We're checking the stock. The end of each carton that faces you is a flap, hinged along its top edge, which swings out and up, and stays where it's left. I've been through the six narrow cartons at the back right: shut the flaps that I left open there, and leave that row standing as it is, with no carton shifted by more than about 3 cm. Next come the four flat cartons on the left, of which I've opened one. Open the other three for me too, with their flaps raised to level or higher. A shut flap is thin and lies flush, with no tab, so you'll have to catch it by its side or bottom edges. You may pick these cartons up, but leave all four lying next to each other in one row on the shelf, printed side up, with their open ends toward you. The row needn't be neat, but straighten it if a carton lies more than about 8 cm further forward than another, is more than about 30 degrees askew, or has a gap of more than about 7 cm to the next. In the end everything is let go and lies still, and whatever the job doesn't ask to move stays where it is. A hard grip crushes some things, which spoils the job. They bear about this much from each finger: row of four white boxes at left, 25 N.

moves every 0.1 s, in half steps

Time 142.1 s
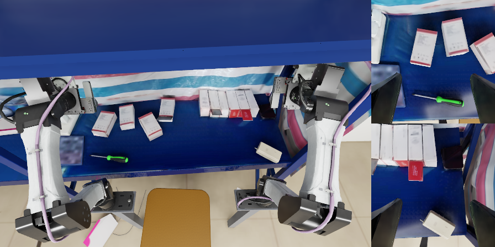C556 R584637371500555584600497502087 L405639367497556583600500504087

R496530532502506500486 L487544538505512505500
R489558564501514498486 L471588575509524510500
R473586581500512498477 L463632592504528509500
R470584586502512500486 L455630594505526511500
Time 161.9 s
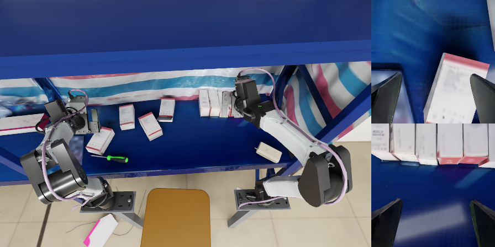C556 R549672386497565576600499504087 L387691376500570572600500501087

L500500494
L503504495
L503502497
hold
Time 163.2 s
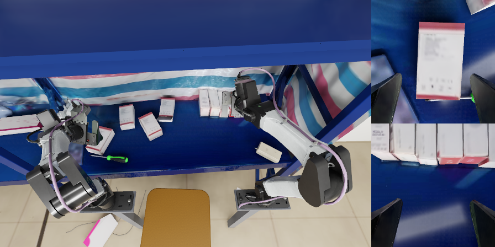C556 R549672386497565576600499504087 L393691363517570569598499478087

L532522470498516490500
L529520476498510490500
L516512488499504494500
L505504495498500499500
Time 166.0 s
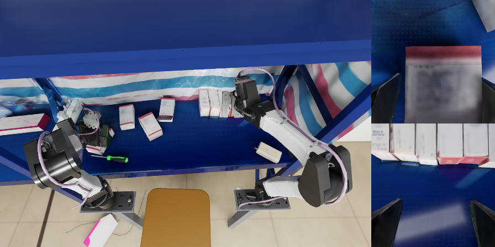C556 R549672386497565576600499504087 L395710375519561577597499476087

L531526492498506490500
L520514491497502495500
L507502494496500499500
L507504494496500499493
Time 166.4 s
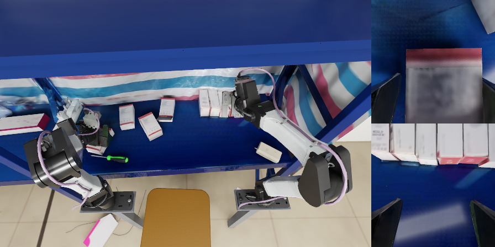C556 R549672386497565576600499504087 L395710375519561577597500476086

L507504494496500499493
L507504494498500499486
L509504496498500499486
L507504496498500499486
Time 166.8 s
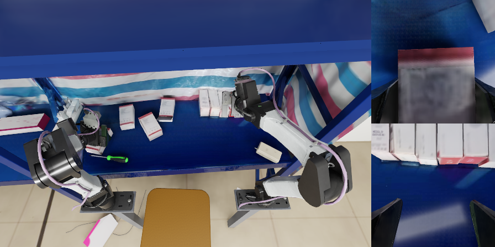C556 R549672386497565576600499504087 L395710375519561577597500476072

L507504496500500498486
L507504496500500498493
L507504496498500499493
L497506528501488498493
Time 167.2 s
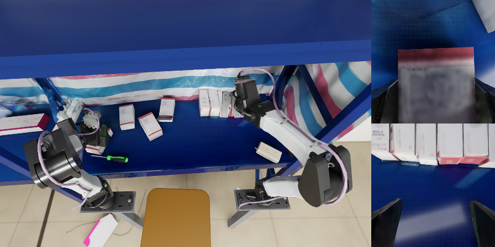C556 R549672386497565576600499504087 L395710375519561577597500477071

L482508560503476497490
L476508576505472497490
L476510578503470495490
L478512569503472495490
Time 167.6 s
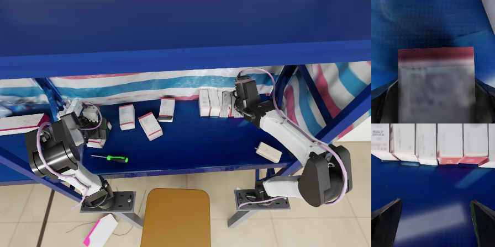C556 R549672386497565576600499504087 L392710385511560579599500487071

L481512566501474496490
L484510568503474495490
L485512565503476495490
L488504569512480497490
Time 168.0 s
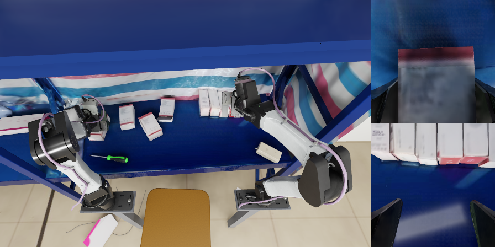C556 R549672386497565576600499504087 L388710395502559581600500497071

L489496573520484497490
L506490558530492495490
L521486544539502492490
L523476535548506494490
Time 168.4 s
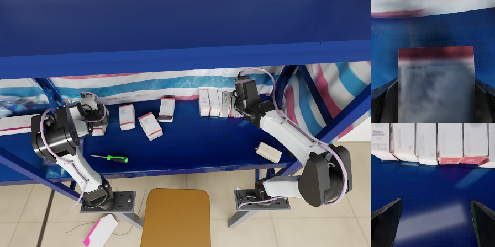C556 R549672386497565576600499504087 L386707403498548587600500502071

L524470529552508495490
L522466521554506495490
L520464516553506497490
L522472507549506496490
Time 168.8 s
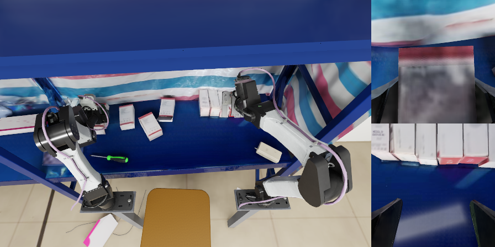C556 R549672386497565576600499504087 L387702408499525597600501501071

L521480501544506495490
L516508498525504492490
L512538497505502488490
L514580482464498486490
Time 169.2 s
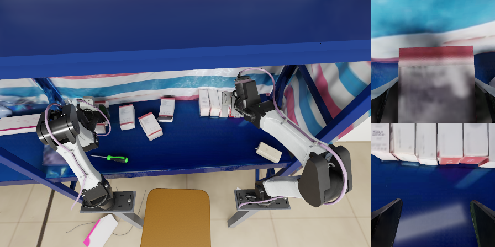C556 R549672386497565576600499504087 L388699410499510599600501501071

L517618469431496486490
L519628462410496485490
L520636450398496486490
L521614460409498490490
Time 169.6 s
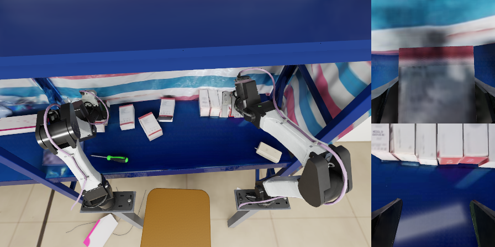C556 R549672386497565576600499504087 L387704413499536593600500501071

L520588472422498493490
L519574469443498494517
L518558465462498495517
L517546469476500496513
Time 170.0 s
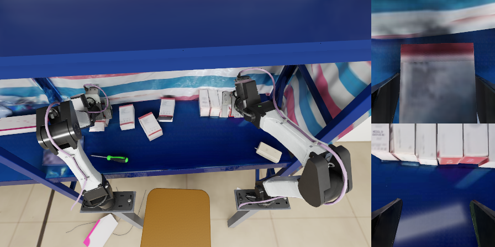C556 R549672386497565576600499504087 L387710412498556583600499503086

L517536475483502496500
L519536477485502498500
L517536477487502497500
L521514462497506497500
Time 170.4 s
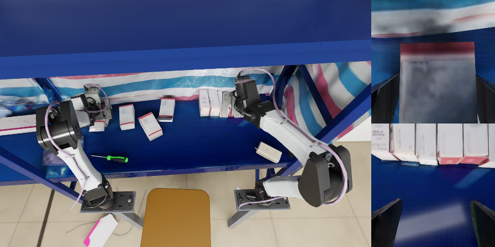C556 R549672386497565576600499504087 L387710411499557582600498503087

L526492446507510494500
L526478423518512498500
L520466423529512501500
L514480414525510502500
